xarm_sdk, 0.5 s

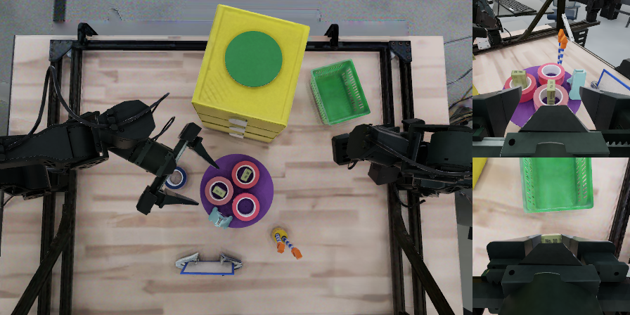R 103 -295 102, 36 8 -93, 22 -98 0, 25. L -10 61 179, -48 -80 -36, -86 51 1, 78. Camera 1 3 699, 8 -2 -100, 0 -100 2
right.set_servo_cartesian([102.8, -294.6, 102.0, 179.7, -21.7, 12.6])
right.set_gripper_position(268)
left.set_servo_cartesian([-9.9, 60.8, 178.6, 178.6, -68.8, -119.1])
left.set_gripper_position(844)

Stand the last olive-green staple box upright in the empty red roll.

right.set_servo_cartesian([101.3, -280.5, 117.4, 179.9, -21.7, 13.3])
right.set_gripper_position(123)
left.set_servo_cartesian([-9.9, 60.8, 178.7, 178.4, -68.8, -119.0])
left.set_gripper_position(850)
